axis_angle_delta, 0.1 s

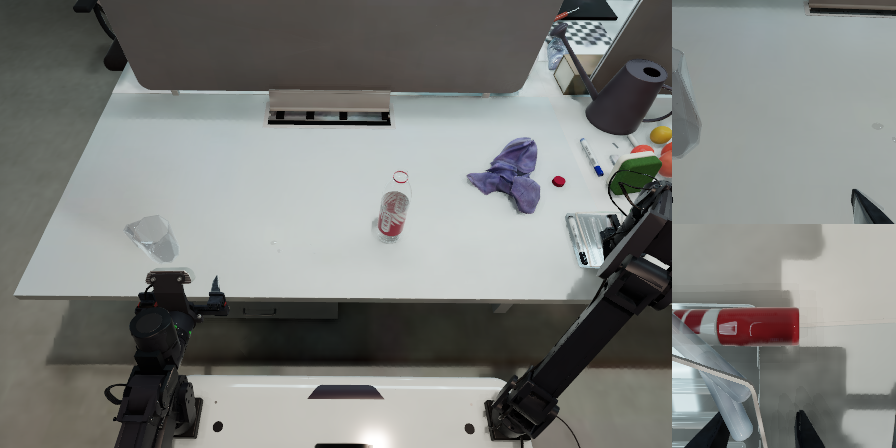R 323 -614 23, -4 -17 -99, -100 9 3, 32. L 234 303 104, 95 1 -32, 1 -100 1, 88. Camera -123 20 841, 56 0 -83, 1 -100 1

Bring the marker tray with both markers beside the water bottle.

right position: 0.0 -0.2 -0.7; rotation: 0.24 -0.72 0.65 0.5; gripper: 3.1
left position: 0.0 0.0 0.0
